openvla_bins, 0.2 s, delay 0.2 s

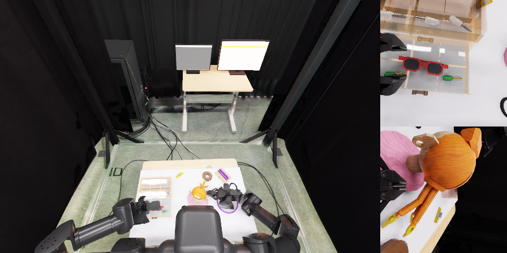R 124 475 1158, -94 5 35, 21 -71 67, 0. L -270 520 1044, 15 41 90, 13 89 -43, 39. Camera 1211, 2 -68 -73

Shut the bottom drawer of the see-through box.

128 128 128 128 128 128 0 131 130 123 136 124 100 115
